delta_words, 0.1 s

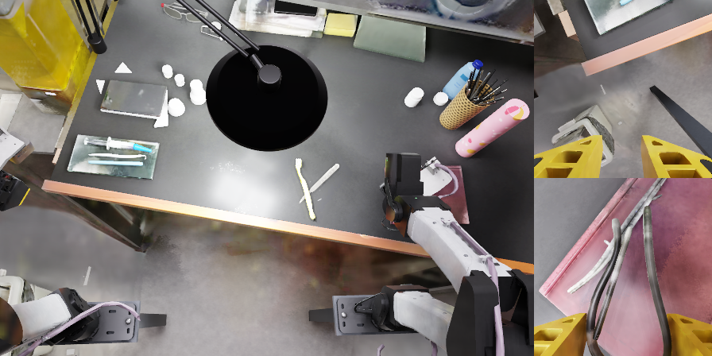R 383 820 271, 48 78 40, 61 3 -79, 48. L -422 704 227, 13 97 22, 88 -1 -48, 23. Camera 873, 6 94 34, 100 -7 0

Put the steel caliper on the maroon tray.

R right 30 down 3 away 4 tipaway 1 cw 10 tipright 2 close 4 L right 0 tipaway 0 close 1
